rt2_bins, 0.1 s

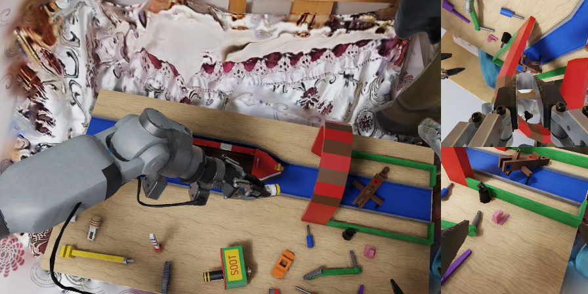R 301 -326 233, 79 23 -57, 27 -96 -1, 100. L 448 -21 304, -2 -77 -63, 86 31 -41, 17. Camera 106 59 1290, 40 1 -92, 3 -100 0

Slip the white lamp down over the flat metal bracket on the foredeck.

0 128 128 128 128 128 128 0 136 128 124 125 117 118 255
